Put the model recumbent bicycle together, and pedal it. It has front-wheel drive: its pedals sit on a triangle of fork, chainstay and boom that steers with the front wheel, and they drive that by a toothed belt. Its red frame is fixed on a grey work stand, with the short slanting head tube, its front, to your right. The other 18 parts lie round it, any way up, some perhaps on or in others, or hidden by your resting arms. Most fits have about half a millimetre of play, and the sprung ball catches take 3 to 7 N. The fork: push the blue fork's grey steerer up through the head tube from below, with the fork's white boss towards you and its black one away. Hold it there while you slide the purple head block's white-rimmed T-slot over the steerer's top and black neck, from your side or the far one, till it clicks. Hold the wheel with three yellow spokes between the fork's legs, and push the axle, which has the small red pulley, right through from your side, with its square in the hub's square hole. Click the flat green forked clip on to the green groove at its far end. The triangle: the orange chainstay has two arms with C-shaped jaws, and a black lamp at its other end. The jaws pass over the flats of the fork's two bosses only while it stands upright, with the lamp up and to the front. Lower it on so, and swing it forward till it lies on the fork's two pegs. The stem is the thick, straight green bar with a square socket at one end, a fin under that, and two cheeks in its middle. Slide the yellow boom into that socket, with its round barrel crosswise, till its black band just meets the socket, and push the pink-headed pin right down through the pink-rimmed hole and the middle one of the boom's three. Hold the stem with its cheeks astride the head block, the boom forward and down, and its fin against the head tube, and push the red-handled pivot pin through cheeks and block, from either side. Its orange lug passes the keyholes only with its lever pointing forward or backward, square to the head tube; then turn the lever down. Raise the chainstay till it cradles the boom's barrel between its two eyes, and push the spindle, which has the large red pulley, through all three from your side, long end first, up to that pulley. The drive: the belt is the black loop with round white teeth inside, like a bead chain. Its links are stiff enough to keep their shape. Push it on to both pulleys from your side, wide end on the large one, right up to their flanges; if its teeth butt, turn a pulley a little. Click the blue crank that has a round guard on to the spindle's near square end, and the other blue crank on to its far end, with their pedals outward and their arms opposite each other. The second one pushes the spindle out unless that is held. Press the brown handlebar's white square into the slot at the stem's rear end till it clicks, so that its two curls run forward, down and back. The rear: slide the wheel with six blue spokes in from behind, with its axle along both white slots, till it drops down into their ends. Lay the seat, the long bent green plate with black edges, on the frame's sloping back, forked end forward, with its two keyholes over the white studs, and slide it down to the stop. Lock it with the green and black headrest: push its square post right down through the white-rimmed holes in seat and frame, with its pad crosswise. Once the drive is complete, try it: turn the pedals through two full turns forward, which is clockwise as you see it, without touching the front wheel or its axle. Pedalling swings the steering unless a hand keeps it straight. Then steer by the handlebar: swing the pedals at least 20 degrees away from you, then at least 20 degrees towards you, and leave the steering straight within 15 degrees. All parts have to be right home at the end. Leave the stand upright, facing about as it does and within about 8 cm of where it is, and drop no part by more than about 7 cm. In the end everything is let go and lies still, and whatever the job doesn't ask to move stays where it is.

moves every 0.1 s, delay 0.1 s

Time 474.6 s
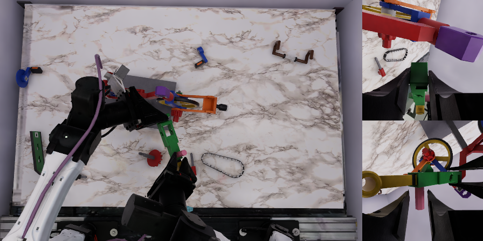C585 R498656240491586551419464546028 L490660268582549529546413516024

R503497503
R503492500
R504488497
R505476490
R507466482
R507471484 L503495501505498502490
R509483490501501497500 L505490501510496504490
R512496496500502496500 L507483502515493505490
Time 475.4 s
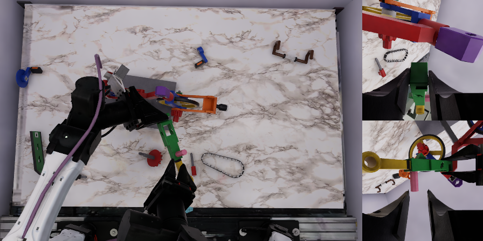C585 R497647236488585552420461545028 L490660268581550530547413516024

R511499500500502496500 L508475501519492505490
R508498501501502497500 L506467503522490504490
R507498501501502497500 L504463507523488503490
R505497501 L502464509523486502490
R503497501 L501464510523485501490
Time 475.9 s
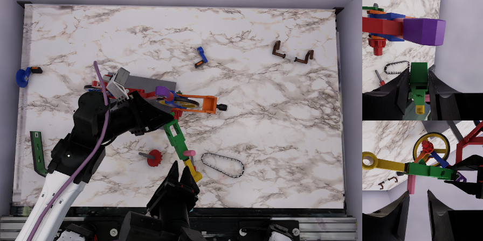C585 R500647235492585551419464546028 L494652268575546548552414501024

R504502497500505503500 L499462510523484500490
R505507492499510506500 L497459511523483499490
R507512489499515509506 L494456512523482497490
R509514487499518511506 L492454513523481496490
R509512487500520514507 L490455513522480495490
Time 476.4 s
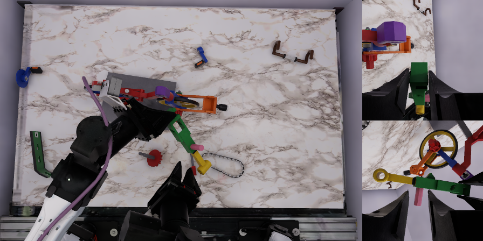C585 R502650234496586551424464554031 L494643269566535566553416491024

R509508488501522517500 L488456514521480494490
R508505490502522519500 L487459514519480494490
R507504490502522520500 L485462514518481493490
R506506491502522520500 L484465514516481493490
R506507491502522520500 L483468514515482493490
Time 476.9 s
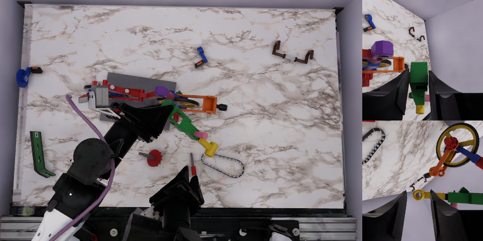C585 R506656230499586552447455572036 L491634273552519583553417486024

R505508491502522521500 L483471514513482493490
R504507491502522521500 L482472513513483493490
R503507492503522521500 L482476513511483494490
R502507492503522521500 L482478513511483494490
R502509492503522521500 L481482514510483494490
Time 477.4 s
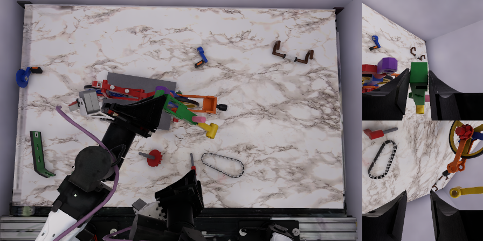C585 R509662227499584554475448582036 L487631277538511592554416488024

R502509493503521521500 L481486515509483495490
R501509493503521521500 L482491515507484495490
R501509494503521522500 L483494515506485496490
R500509494503521522500 L484499516505485497490
R499510494503521522500 L485505517504485498490
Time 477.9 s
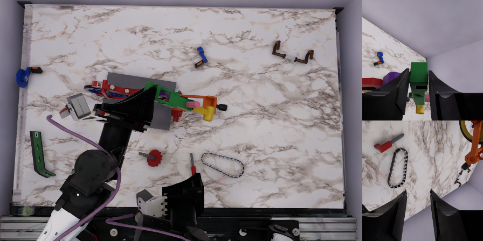C585 R511667224498583556505445583036 L482630281523505597553416491024

R498510494503521522500 L489504513503489498490
R498510494503521522500 L492501509503492498490
R498511495503521522500 L495496505504495498490
R497510495503521522500 L496494504504496497490
R497511495504521522500 L497494504504496498490
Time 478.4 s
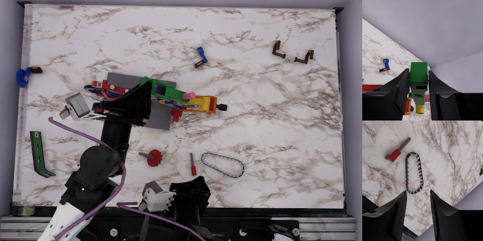C585 R512673222498582557535447577036 L479632284517504599554416495024

R496511496504521522500 L497496504503497498490
R496512496504521522500 L498496503503497498490
R496511497504521523500 L500498502
R495511497504520523500
R495511497504520523500
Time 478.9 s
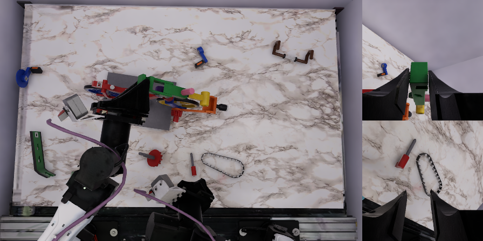C585 R513680220498580560562454564036 L479631285513501599552415494024

R494511498504520523500
R494512498503520523500
R495512498503520523500
R495512499504520523500
R495512499504520523500
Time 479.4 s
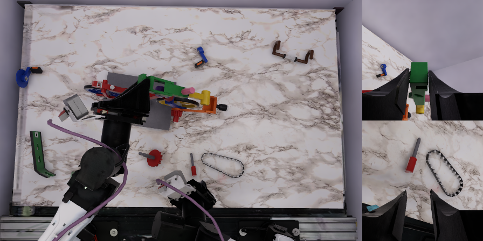C585 R514686219497579561581465548036 L479630285513500599552415494024

R494512500504520523500
R494512500504519523500
R494510501504517521500
R494507501504515519500
R494504502504513517500
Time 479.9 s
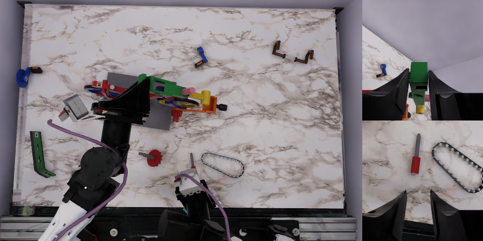C585 R514693218497577564595482526036 L479630285513500599552415494024

R495503502504511516500
R496504501503510514500
R497504501503509513500
R496502501503508512500
R497500502503505509500
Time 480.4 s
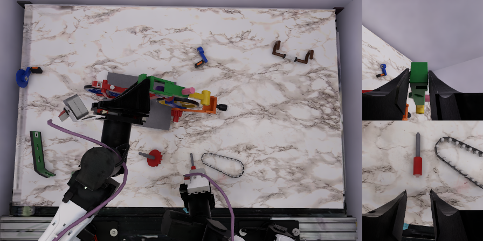C585 R514697217496576565599494513036 L479630285513500599552415494024

R497498502503503507500
R498496502503501506500
R499496502503501505500
R500496501503500504500
R499496501503500503500
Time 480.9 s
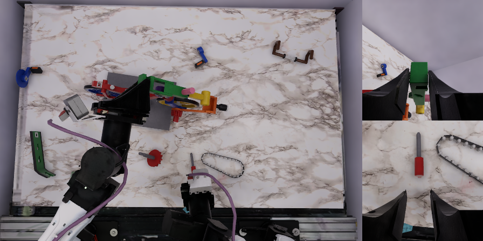C585 R513697218495576565599497511036 L479631285513501599552415494024

R499497501503500503500
R499498501
hold
hold
hold
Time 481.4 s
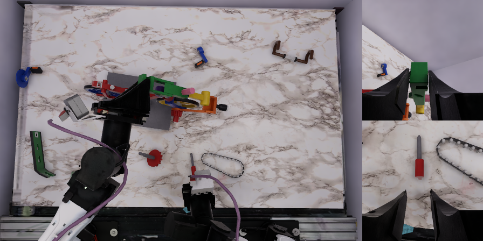C585 R513696218493574567599500511036 L479631285513501599552415494024

hold
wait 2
R499507506
R498512511
R498514514501499499500
R499517515
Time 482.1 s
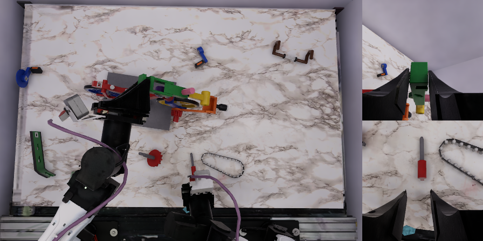C585 R512697219491572568599502511036 L479631285513501599552415494024

R499518514499499497500
R499517512499499497500
R499515511498499498500
R499514509498499498500
R500514508498499498500
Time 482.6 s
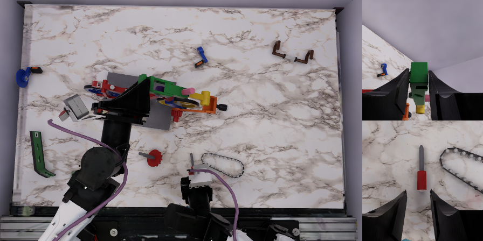C585 R512700223492571570599501510036 L479631285513501599552415494024

R499515507497498498500
R500515506497498497500
R501513505496498498500
R500512502496498498500
R500511501496498498500
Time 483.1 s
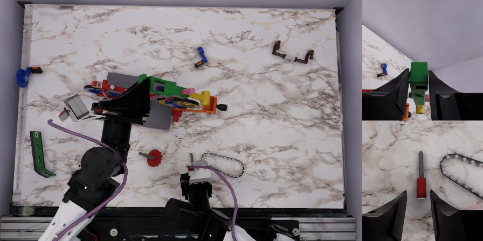C585 R512702226492571570599501510036 L479631285513501599552415494024

R500510500496498498500
R501510499496498498500
R501510499496498498500
R501509499497499498500
R501507499498499498500
